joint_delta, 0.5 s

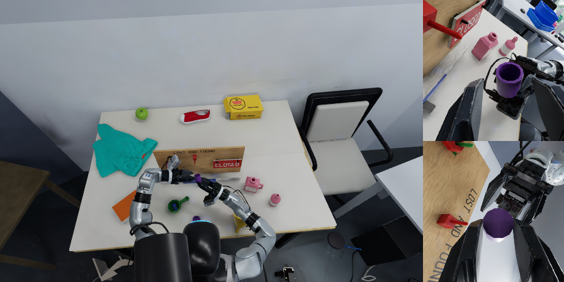R joints -46 -39 43 0 -93 10 -29, 340 12 212, 45 83 33, -84 26 48, 26. L joints -87 51 -37 35 -62 63 -63, 355 44 239, 9 -94 -32, -78 -27 56, 44. Camera -82 -23 1177, 55 -2 -84, -5 -100 -1

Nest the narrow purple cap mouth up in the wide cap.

R500500500500500500500488 L516474521483480498551499
